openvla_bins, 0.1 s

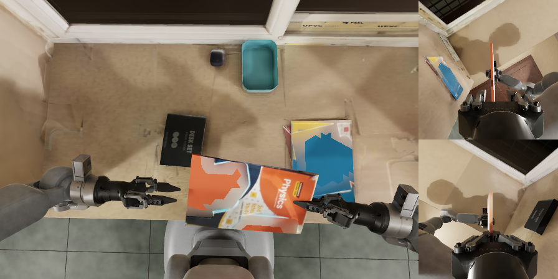R 207 145 627, -98 -19 5, 12 -37 92, 6. L -85 133 650, 100 4 -9, -9 39 -92, 44. Camera 905, -4 -12 -99

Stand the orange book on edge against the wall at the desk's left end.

125 127 129 127 128 128 0 131 128 128 128 128 129 84
